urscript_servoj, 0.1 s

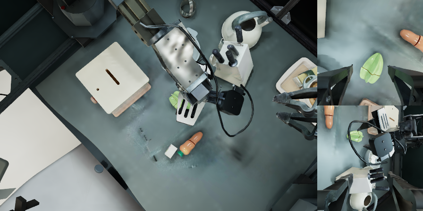R joints -38 -25 36 47 52 29, 90 -131 254, -18 74 -65, 2 66 75, 55. L joints -1 19 3 6 60 -32, 7 14 91, 8 -13 -99, -89 -45 -1, 62. Camera -123 10 713, 9 9 -99, 70 -72 0
servoj([-0.6558, -0.4336, 0.6337, 0.8172, 0.9131, 0.5017]) # right
rq_move(33) # right
servoj([-0.0172, 0.3322, 0.0531, 0.1047, 1.0394, -0.5518]) # left
rq_move(5) # left

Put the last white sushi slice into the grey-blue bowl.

rq_move(30) # right
servoj([-0.0583, 0.4701, -0.1949, 0.0586, 1.1852, -0.4534]) # left
rq_move(0) # left
